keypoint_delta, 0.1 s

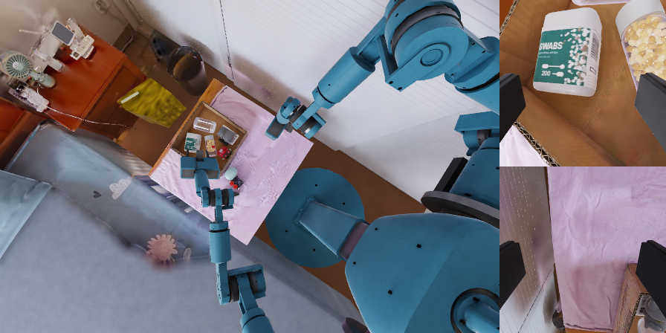R 110 893 211, 0 100 8, -55 7 -83, 72. L -224 967 103, -27 77 58, 94 34 -2, 71. Camera 1052, 0 100 5, 100 0 0

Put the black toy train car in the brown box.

R500500500500500500500500500 L523473489498500495512522480
